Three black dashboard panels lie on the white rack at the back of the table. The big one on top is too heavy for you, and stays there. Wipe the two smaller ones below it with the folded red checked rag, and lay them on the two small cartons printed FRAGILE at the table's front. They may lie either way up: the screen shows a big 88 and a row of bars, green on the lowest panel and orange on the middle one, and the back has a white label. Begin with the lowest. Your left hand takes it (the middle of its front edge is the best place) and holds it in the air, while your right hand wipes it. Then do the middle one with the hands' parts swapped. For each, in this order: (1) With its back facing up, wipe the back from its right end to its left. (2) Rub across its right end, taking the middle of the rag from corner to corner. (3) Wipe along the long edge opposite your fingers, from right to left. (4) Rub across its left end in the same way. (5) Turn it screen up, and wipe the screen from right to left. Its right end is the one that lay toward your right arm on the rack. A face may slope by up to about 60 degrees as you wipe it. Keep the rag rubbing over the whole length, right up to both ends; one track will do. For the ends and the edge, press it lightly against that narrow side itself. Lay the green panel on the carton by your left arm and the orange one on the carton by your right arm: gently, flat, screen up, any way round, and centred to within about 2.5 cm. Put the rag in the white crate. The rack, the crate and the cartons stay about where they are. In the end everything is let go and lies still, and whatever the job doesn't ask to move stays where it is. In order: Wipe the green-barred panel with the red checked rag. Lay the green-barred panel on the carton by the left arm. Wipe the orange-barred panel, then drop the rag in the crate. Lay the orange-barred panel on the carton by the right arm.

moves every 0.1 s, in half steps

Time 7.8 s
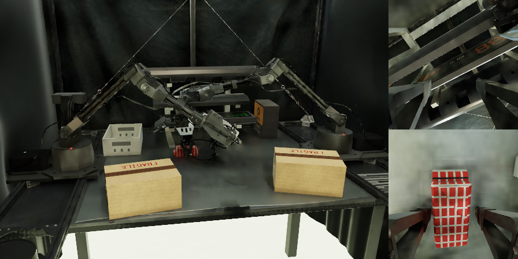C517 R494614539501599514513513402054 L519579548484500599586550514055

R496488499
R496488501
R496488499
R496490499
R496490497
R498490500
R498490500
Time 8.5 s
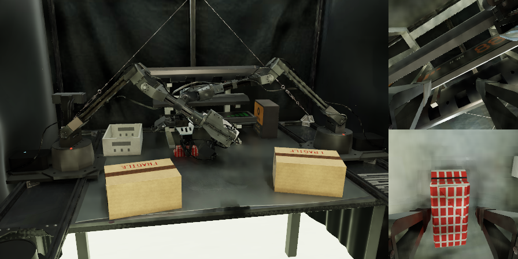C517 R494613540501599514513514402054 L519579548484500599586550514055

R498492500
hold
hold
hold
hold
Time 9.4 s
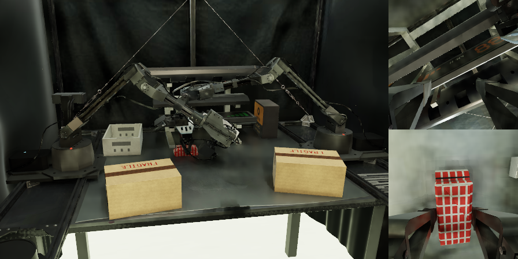C517 R493612540500599514513514402038 L519579548484500599586550514055

R500500498500500500462
R500500500500500500462
R500488498 L510502489499500506500
R501474496 L521504481498500512500
R501446492 L526508476497502518500
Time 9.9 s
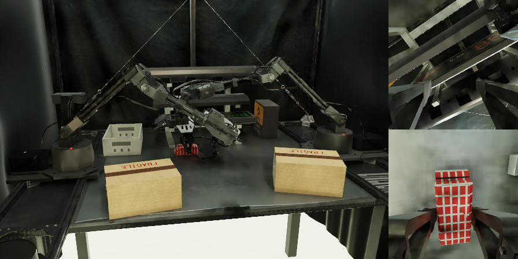C517 R494610540501599514512514402038 L520578547483501599583553514055

R498424488 L528514474496504522500
R496438487 L522516475497504516500
R500436486498490502490 L518518479497504518500
R504430488498482502490 L518518479496504524500
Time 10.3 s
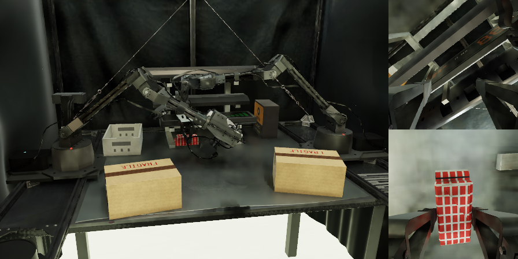C517 R494601539501599514513514402038 L523578545484501599578561512055

R501442492499486504490 L513518482497504520500
R506436491499480506490 L511520482496504522500
R511430492497470504490 L511522482496504528500
R511448492498476502490 L511520484496502522500
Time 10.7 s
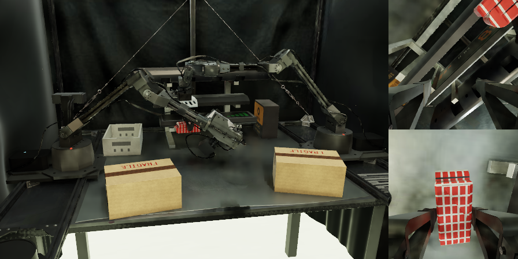C517 R495588538496599513526514404038 L524580544484501599568572510055

R519450493498472502490 L507522483496502524500
R527446496500464502490 L503526484493502531500
R521456497500472502490 L502524486494504523500
R525456498498472502490 L500528490496504526500
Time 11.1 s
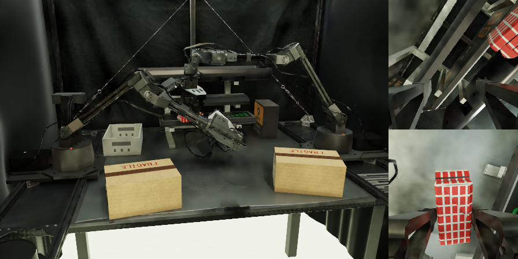C517 R498578538491599512542514410038 L524581544484502599558581508055

R535452499498466502490 L495532493495502534500
R528464502498474502490 L497528493496502528500
R532462505497472504490 L494524501497502530500
R539460508497466504490 L491522509496502536500
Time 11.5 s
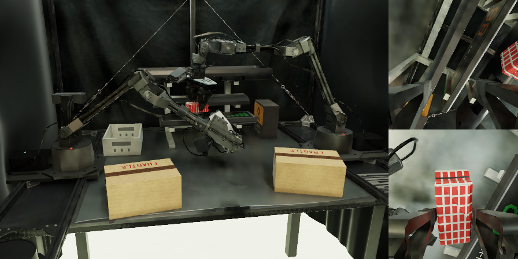C517 R504568537486599508561515422038 L524583544484502599542591505055

R533470509498474502490 L491518507498502528500
R537468510497474504490 L490512513496500526500
R547470510497468504490 L489506516495500530500
R537476508498476502490 L492500513496500522500
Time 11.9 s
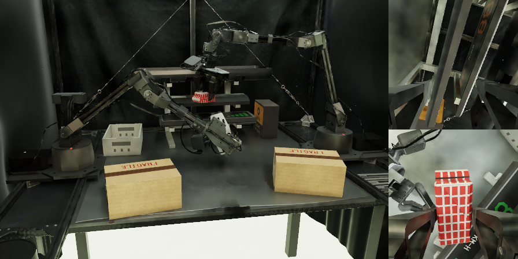C517 R511559538480598504574518435038 L522585546484502599526597503055

R541476509497474504490 L489500518496500522500
R549476510497468504490 L488502522496500526500
R539484510497476504490 L491502519497500520500
R543484509497474504490 L490504525499500518500
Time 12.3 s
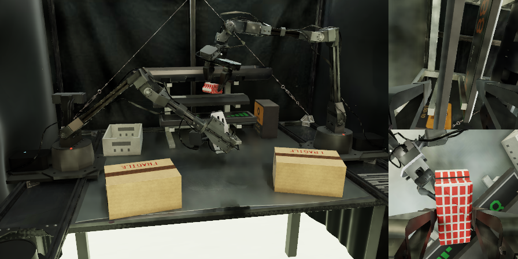C517 R519551539474597500583522449038 L520586549483501599513599501055

R554484507497468504490 L487504530498500522500
R540490504497476504490 L490502525497500516500
R543492507497474504490 L488502535498500514500
R552490506499466506490 L487502541498500514500
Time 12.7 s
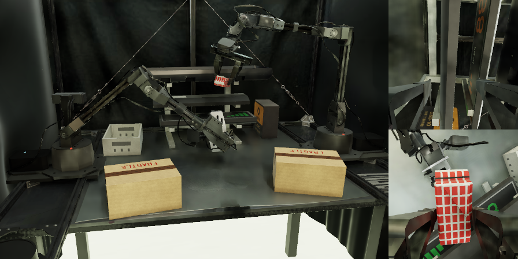C517 R528545540469595494590528466038 L519587555483501599504600500055

R539496506499476504490 L491502533498500510500
R542498505499476504490 L489502545499500506500
R551498500499468506490 L489500557
R561490502501462508490 L487500569
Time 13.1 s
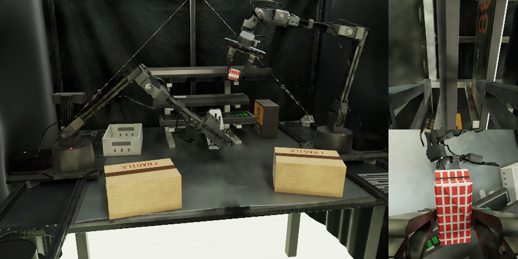C517 R538539541462592489592536485038 L517587563483501599501600499055

R561490502500462510490 L486500577
R555496499502462511490 L487504569
R553498496503462509490 L488506559
R550500494503464509490 L493506543
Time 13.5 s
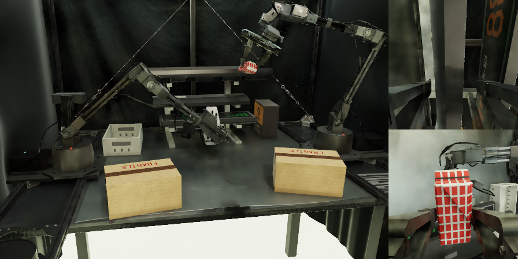C517 R550533541455588483587547511038 L514588576482501598500600499055

R541502495503468507490 L495506530
R525510496502478502490 L497504516
R519514497500482498490 L501504506
R512516498500482498490
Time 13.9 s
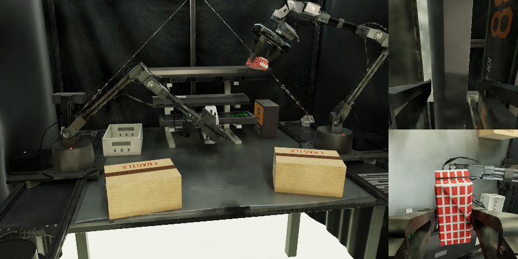C517 R557529539451584480580553526038 L514588579482501598501600499055

R510516500500484498490
R506520499499488496490
R498522500497492493490
R496524501497494491490 L500504498
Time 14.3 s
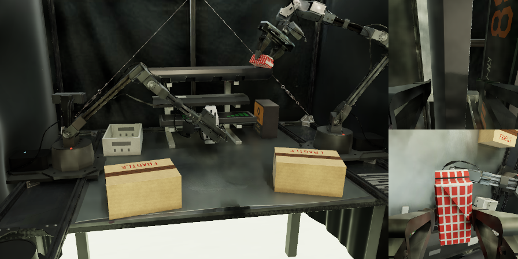C517 R560527539449583478576556533038 L514588579483501598501600499055

R498522502497492491490
R500522500497490491490
R500520502497492493490
R493524503497496491490
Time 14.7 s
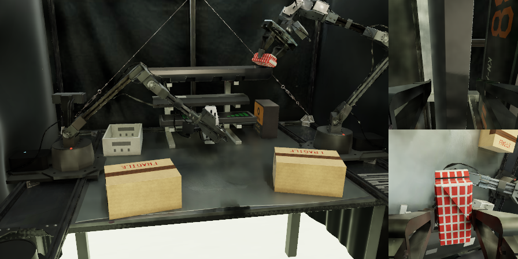C517 R563526538448582477573557539038 L514588579483501598500600499055

R487526504495498491490
R485528504496498489490
R485530504496500489490
R485528504494500489490
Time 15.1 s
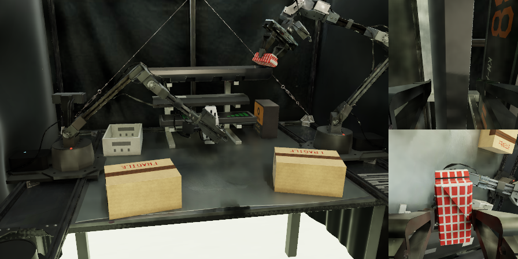C517 R563526538448582477572557540038 L514588579483501599500600499055

R485528504494500489490
R487522504495500491490
R491514503497500493490
R496506501
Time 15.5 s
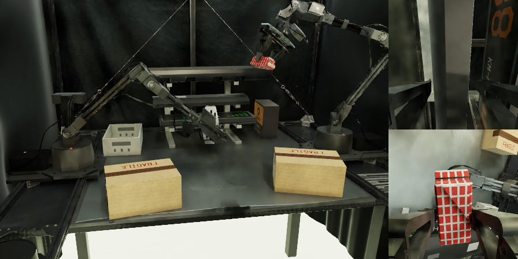C517 R561529539452584475575555538038 L514588579483501599500600499055

R498504500
hold
hold
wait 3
L500500500500500500460
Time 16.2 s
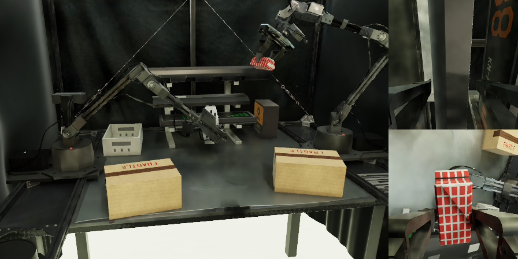C517 R561530539452584475575554538038 L514588579483501599500600499055

L500502500500500500460
L498502500500500500460
L500498500502500500472
L500496500502500500472
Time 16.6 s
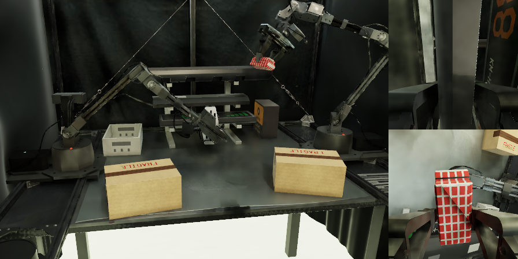C517 R561530539452584475575554538038 L513589579483501598500600498030

L500496500502500500472
L502486498
L502474498
L504466490
L505460481
L511458455
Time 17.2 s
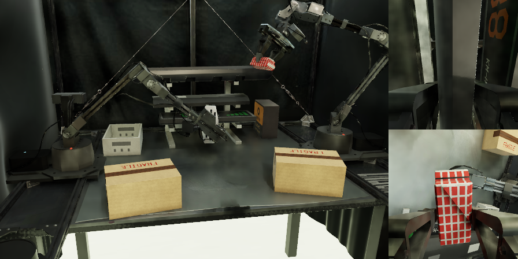C517 R561530539452584475575554538038 L513587578482501598498600499030

L515462434
L520468414
L521470406
L518470426
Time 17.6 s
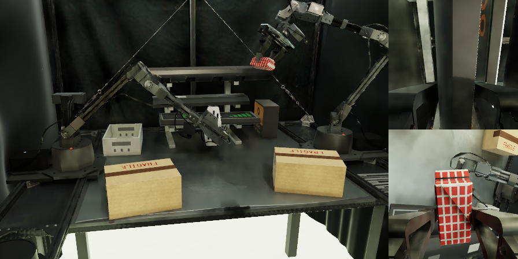C517 R561530539452584475575554538038 L515585566482500598497600499030

L521466431495504491490
L522466429492506489490
L521464434490508488490
L526458427486512488490
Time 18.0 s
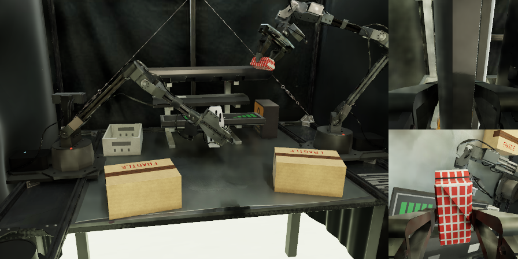C517 R561530539452584475575554538038 L518583554486505599500600495030

L527456423484516485490
L525458431484516485490
L524460427480518487490
L522458427478520486490
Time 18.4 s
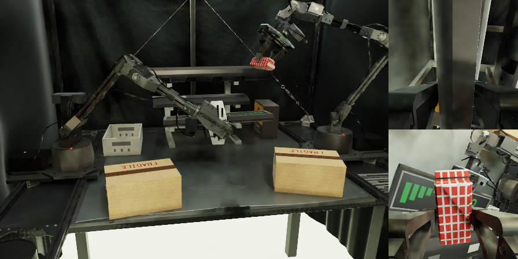C517 R561530539452584475575554538038 L522579542496516599506599485030

L521460432480520487490
L522456429478522486490
L520456426476524486490
L517456434480522487490
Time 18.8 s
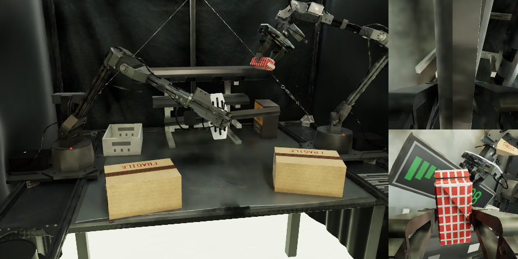C517 R561530539452584475575554538038 L525573531509528596510595471030

R495504505 L517454430478524486490
R491510509 L516452426476526486490
R488512510500504500490 L514454435480522487490
R483518516 L513452433480524487490
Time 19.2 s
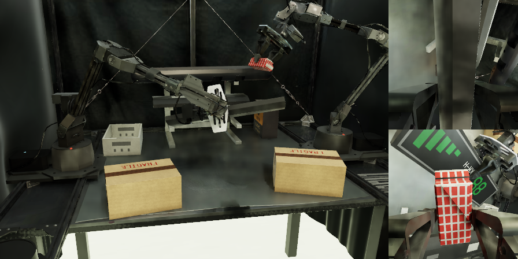C517 R560530540451584475574555538038 L528568520524538589512590459030

R479524519500504498490 L513450429476526486490
R481522517 L512454439480522487490
R476526521498506498490 L511450433478524484490
R472530524498506498490 L511450429476528484490
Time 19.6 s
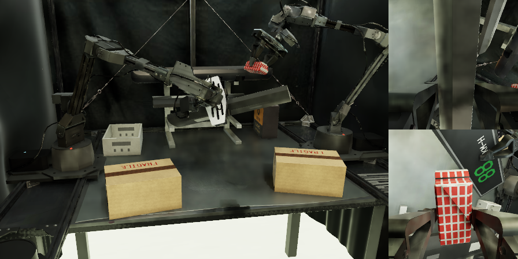C517 R556534542451584475575554537038 L530563511536545582513584448030

R476526521 L510454441480524487490
R474528522498504498490 L508452437478526486490
R470532525498506498490 L509450433476528484490
R476526521 L509456447480522487490
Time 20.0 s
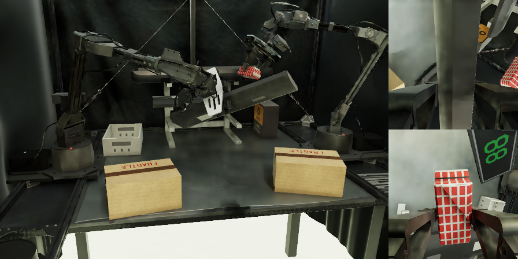C517 R551539546452584476577554534038 L531555500552552568510575435030

R474528522 L508454440478524484490
R470532525498504500490 L508452437474528484490
R469534529498506500490 L509446431473530479490
R469532527498506500490 L507446432473530479490
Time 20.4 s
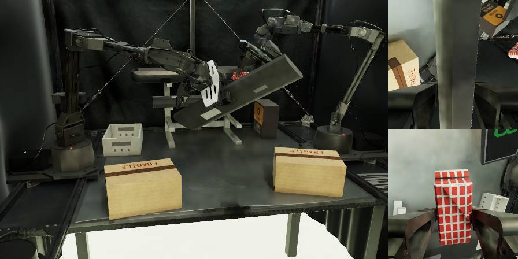C517 R545544551451584477578554532038 L532549491565555552506565424030

R476528522 L503452444476526484490
R481522517500504500490 L501458454480522487490
R490514513 L503468470476506484490
R497506506 L503478480471492481490
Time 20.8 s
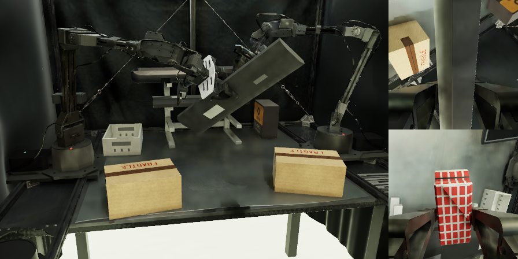C517 R542547553451584477578554531038 L533545486572556541503556417030

R501502504 L502486486445466467490
L502488488420446455490
L502486486409438449490
L502488486407436449490
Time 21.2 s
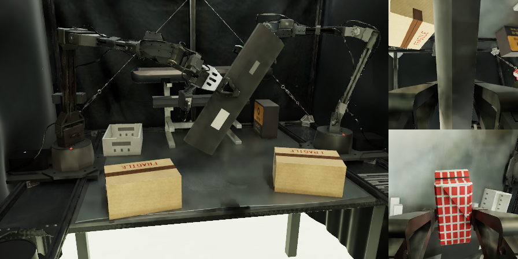C517 R542548553451584478579554531038 L532545486573555540546503411030

L504488486407436449490
L507488485407436447490
L510488485405434446490
L513490484405436446490
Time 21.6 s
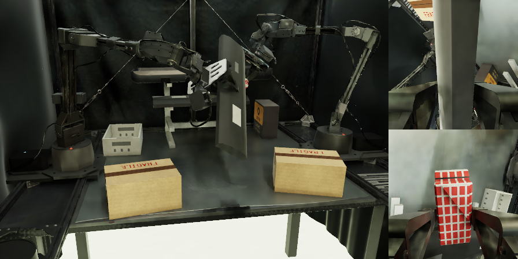C517 R542548554451584478579554530038 L531545486573554541568442456030

L513490484405436446490
L511488484403436446490
L513490482427454460490
L513488484452470472490
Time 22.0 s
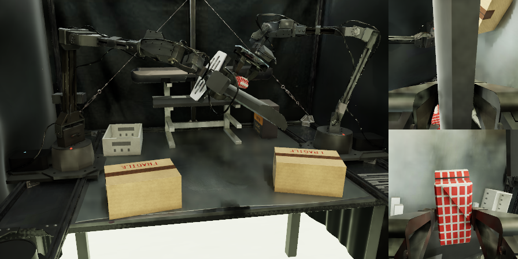C517 R542548554451584478579554530038 L531545485573554541553416515030

R483488479502498502490 L513488484474486484490
R465476456 L512488486487496492490
R451468439504494503490 L512490486493502495490
R444464432505490505490 L510490485495502495490
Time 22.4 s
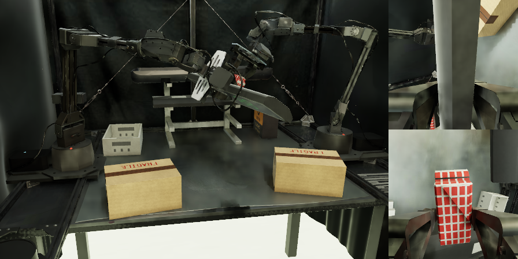C517 R537545547451585478578553532038 L531545485573554541549416523030

R442466434505488505490 L512488486495502495490
R445466438505488505490 L510490485495502495490
R450468443503494505490 L508492487495502495490
R457472451 L506496491
